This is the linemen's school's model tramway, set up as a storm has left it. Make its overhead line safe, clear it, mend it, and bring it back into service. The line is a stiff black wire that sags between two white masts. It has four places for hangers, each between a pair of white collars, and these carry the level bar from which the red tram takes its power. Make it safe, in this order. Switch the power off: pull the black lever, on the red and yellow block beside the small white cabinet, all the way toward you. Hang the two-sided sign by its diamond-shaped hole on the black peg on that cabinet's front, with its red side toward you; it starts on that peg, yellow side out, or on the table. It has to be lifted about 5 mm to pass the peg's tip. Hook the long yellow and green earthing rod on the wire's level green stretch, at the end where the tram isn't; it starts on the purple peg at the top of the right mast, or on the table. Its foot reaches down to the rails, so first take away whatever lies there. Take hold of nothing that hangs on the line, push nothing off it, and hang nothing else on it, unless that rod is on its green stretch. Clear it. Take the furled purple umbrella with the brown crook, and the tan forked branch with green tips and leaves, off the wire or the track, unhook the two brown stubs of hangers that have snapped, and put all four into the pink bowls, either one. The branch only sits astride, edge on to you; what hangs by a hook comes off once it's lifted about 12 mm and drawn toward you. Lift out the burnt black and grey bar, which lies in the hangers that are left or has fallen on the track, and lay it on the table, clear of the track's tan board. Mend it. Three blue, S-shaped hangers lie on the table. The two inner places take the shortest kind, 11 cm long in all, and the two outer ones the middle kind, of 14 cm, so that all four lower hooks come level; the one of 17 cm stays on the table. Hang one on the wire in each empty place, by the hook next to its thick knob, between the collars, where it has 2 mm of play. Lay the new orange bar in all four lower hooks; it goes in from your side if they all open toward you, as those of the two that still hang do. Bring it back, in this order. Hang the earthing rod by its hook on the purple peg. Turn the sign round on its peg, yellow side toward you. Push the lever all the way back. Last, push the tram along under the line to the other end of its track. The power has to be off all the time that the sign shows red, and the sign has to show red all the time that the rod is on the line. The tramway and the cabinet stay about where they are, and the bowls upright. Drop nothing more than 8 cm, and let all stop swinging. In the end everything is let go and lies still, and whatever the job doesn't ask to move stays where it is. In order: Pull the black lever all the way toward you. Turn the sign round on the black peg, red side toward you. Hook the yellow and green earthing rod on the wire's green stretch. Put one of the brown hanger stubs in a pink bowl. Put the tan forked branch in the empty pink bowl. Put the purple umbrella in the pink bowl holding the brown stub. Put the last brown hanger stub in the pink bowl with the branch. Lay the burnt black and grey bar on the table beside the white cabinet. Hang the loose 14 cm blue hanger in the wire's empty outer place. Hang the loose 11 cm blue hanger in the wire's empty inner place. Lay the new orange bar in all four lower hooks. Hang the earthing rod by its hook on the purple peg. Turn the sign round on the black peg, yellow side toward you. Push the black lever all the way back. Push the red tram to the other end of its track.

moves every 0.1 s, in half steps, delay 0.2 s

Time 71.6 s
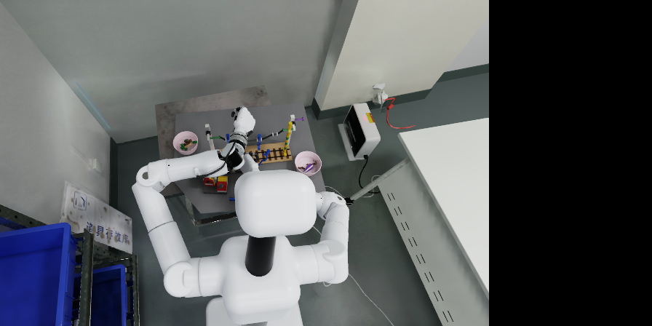C561 R502767393525589538416500555005e576746336 L488716409468578554569481569021e422684338

R501464526523478469500e505474517 L567538458500534535500
R506470519518486478500e507482510 L554544465500536533500
R502486509509492489500 L532546479498530528500
R501492504 L520544490499526523500
R499494501 L508534503499518514500e497518503
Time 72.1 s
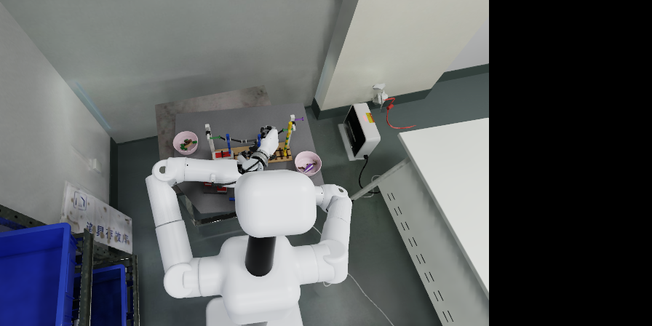C561 R501762397539571559409518538005e577739341 L507725398463567565590507543021e432680341

R499496501 L499528511500508508500e496520504
R499496501 L497516511
L498508504
hold
hold
